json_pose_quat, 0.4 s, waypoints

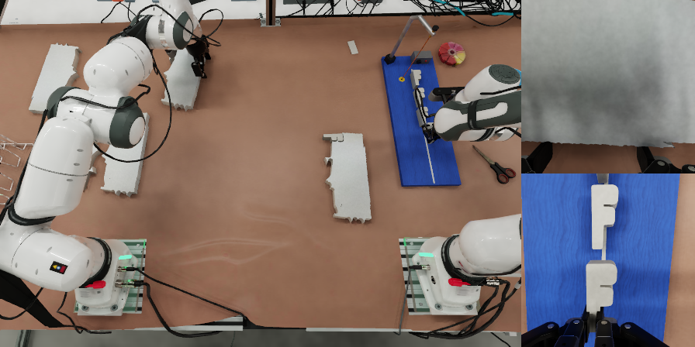R 391 -543 65, 0 0 -100, 2 -100 0, 10. L 744 252 9, -3 -12 -99, 99 -14 -1, 88. Camera -64 18 1047, 33 2 -94, -1 -100 -2
{"right": {"position": [0.391, -0.543, 0.065], "rotation": [0.001, 1.000, 0.009, -0.002], "gripper": 0.010}, "left": {"position": [0.744, 0.252, 0.009], "rotation": [0.039, 0.752, 0.656, -0.051], "gripper": 0.088}}

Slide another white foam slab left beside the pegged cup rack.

{"right": {"gripper": 0.000}, "left": {"position": [0.733, 0.255, 0.016], "rotation": [0.040, 0.752, 0.656, -0.050]}}
